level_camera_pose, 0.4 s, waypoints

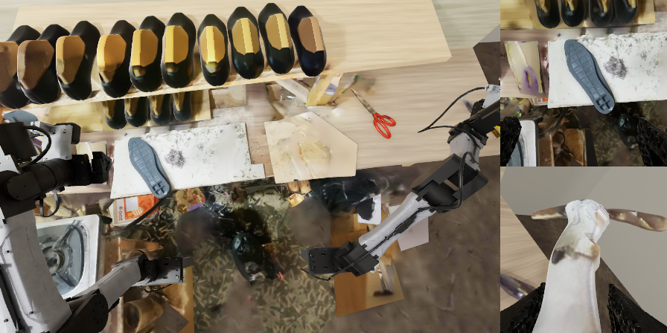R 840 729 439, 84 16 52, 50 -62 -60, 47. L -385 562 183, -3 87 49, 100 1 5, 94. Camera 878, 0 96 30, 100 0 0
R710682360584516552550438440047 L404641296497587549600501505094

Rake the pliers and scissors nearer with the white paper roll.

R713702359579535551561453437005
